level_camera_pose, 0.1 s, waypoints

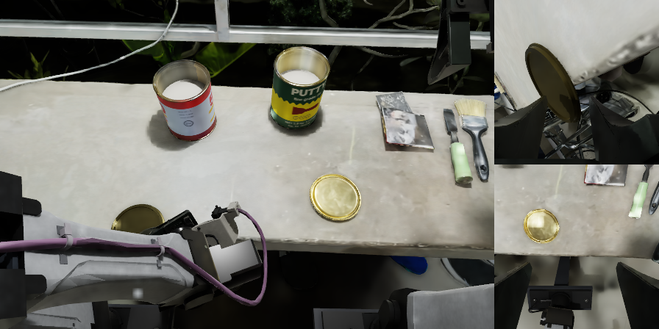R 272 274 288, 1 88 47, 100 -1 0, 87. L -179 575 163, -38 66 65, 40 75 -53, 44. Camera 586, -1 87 50, 100 1 0
R568569322501588547600499500087 L455644291462566565540575447044

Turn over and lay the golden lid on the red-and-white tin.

L452644291459564565534576445043
